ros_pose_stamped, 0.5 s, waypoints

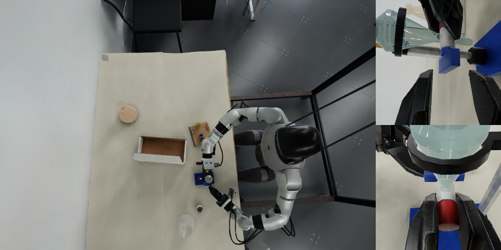R 320 95 73, 9 93 -36, 100 -9 1, 15. L 308 150 76, 62 -76 -18, -24 3 -97, 31. Camera 417 89 1143, -2 -25 -97, -100 10 0
right_pose: {position: {x: 0.3195, y: 0.0954, z: 0.0728}, orientation: {x: -0.607, y: -0.556, z: -0.421, w: 0.381}}
right_gripper: {position: 0.0150}
left_pose: {position: {x: 0.3082, y: 0.1498, z: 0.0759}, orientation: {x: -0.317, y: 0.698, z: -0.620, w: 0.163}}
left_gripper: {position: 0.0311}

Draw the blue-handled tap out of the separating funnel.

right_pose: {position: {x: 0.3195, y: 0.0954, z: 0.0728}, orientation: {x: -0.607, y: -0.556, z: -0.420, w: 0.382}}
right_gripper: {position: 0.0000}
left_pose: {position: {x: 0.3152, y: 0.1372, z: 0.0775}, orientation: {x: -0.316, y: 0.696, z: -0.624, w: 0.163}}
left_gripper: {position: 0.0301}
